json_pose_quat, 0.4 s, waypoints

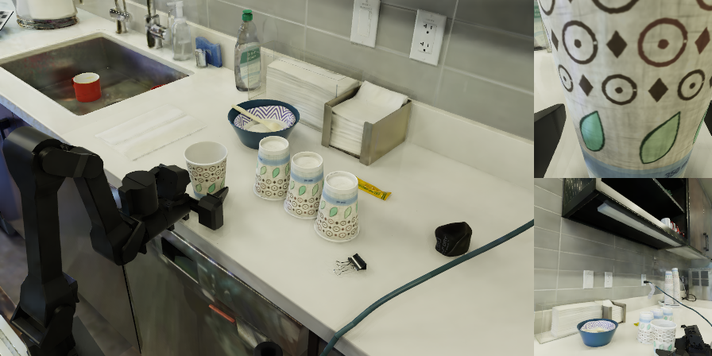R 392 97 39, 97 24 -3, 24 -97 1, 86. Camera -76 -648 659, 53 63 -57, 76 -64 0
{"arm": {"position": [0.392, 0.097, 0.039], "rotation": [0.083, -0.713, -0.089, -0.691], "gripper": 0.086}}

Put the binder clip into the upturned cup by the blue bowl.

{"arm": {"position": [0.342, 0.071, 0.058], "rotation": [0.065, -0.770, -0.085, -0.629], "gripper": 0.085}}
